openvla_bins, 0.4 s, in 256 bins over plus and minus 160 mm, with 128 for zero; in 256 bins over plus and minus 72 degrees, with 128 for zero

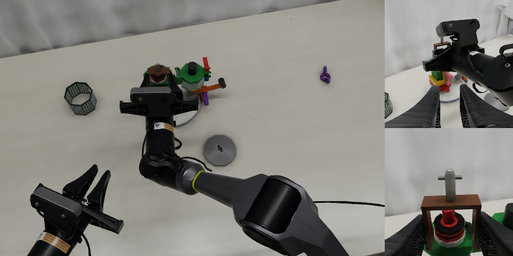R -73 -104 940, -5 -82 57, 100 -4 4, 47. L -168 86 774, 39 -75 53, 92 37 -16, 19. Camera 986, 0 -42 -91

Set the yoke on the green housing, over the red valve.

129 127 129 128 128 129 3 128 128 128 128 128 128 48
